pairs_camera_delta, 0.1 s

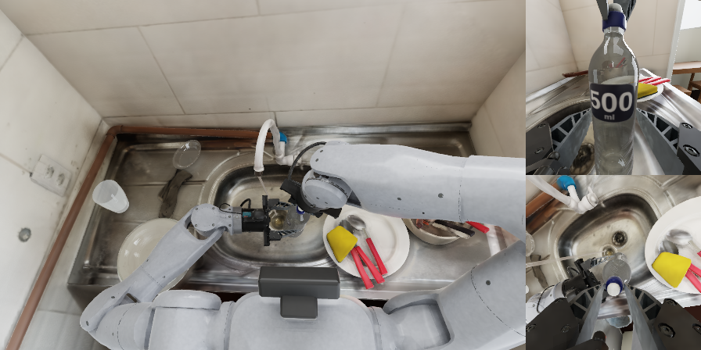R 97 82 743, -9 34 93, 88 47 -9, 27. L 94 128 854, 100 -2 8, 5 92 -39, 60. Camera 882, -11 -47 -88

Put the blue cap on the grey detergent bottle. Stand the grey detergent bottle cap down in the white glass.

R: position x=+1 y=+1 z=+3 rotation rx=+0.0 ry=+0.2 rz=+0.0 grip=-27 | L: position x=+0 y=+0 z=+0 rotation rx=+0.0 ry=+0.0 rz=+0.0 grip=-41
